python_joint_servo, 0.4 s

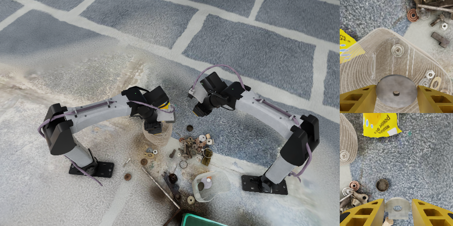R joints 46 104 90 -51 -6 -12, 291 -72 162, 22 38 -90, 86 -50 0, 28. L joints -53 94 77 -58 8 25, 196 106 142, 5 -28 -96, -98 -20 1, 42. Camera -135 34 888, 47 3 -88, 9 -100 2
right.servo_j([0.806, 1.809, 1.568, -0.890, -0.097, -0.214])
right.gripper.move(0.028)
left.servo_j([-0.920, 1.646, 1.346, -1.017, 0.140, 0.430])
left.gripper.move(0.042)

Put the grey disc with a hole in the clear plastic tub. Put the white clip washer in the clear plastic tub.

right.servo_j([0.807, 1.788, 1.567, -0.892, -0.099, -0.212])
right.gripper.move(0.024)
left.servo_j([-0.904, 1.603, 1.323, -0.989, 0.141, 0.390])
left.gripper.move(0.037)
